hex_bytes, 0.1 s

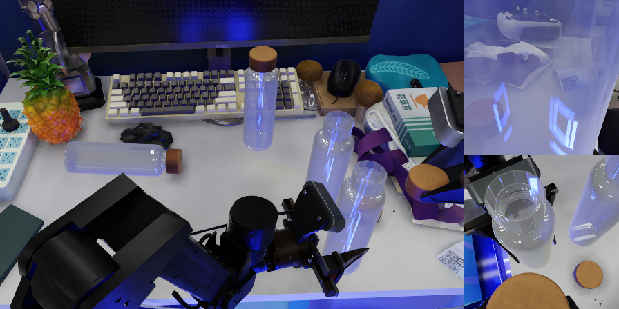R 261 419 351, -67 74 9, 18 4 98, 48. L 183 553 355, 95 14 28, 29 -1 -96, 62. Camera 625, 0 72 69, 100 0 0

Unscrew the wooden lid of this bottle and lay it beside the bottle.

7847FC8827C87F782DEF2800800800800800800C01
